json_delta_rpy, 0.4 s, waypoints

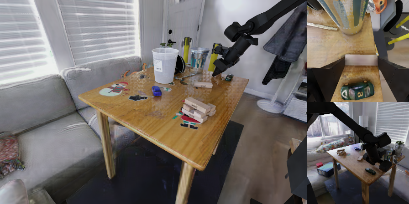R 426 -259 15, 45 -9 -89, -17 -99 1, 72. Camera 306 515 264, 48 -71 -52, -83 -56 0

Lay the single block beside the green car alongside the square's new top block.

{"arm": {"position": {"x": -10.4, "y": 21.3, "z": 51.3}, "rotation": {"roll": 0.0, "pitch": 0.1, "yaw": 7.1}, "grip": 0.77}}
